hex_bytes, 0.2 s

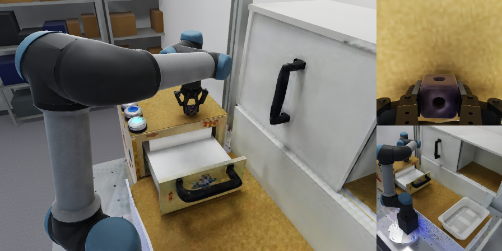R 14 519 869, 0 100 0, 98 0 19, 32. Camera 768, 0 57 82, 100 0 0

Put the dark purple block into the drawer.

7A780D785800800800FFF
